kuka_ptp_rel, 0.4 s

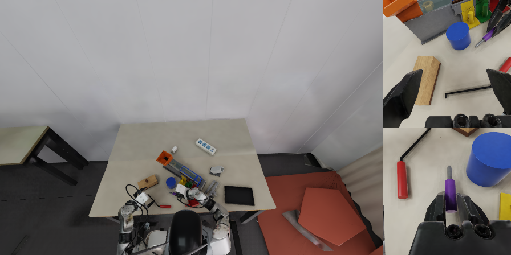R joints -46 -15 44 0 26 49 26, 267 100 35, 16 77 -62, 97 -24 -5, 14. L joints 21 51 43 -29 -18 28 -65, 232 250 132, 69 -44 -57, -69 -64 -34, 82. Camera -47 -39 1093, 65 4 -76, 3 -100 -3

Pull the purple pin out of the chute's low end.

R: PTP_REL {A1 -0.68, A2 3.40, A3 1.70, A4 8.91, A5 -2.71, A6 -9.18, A7 2.26}
R: GRIP(0.0)
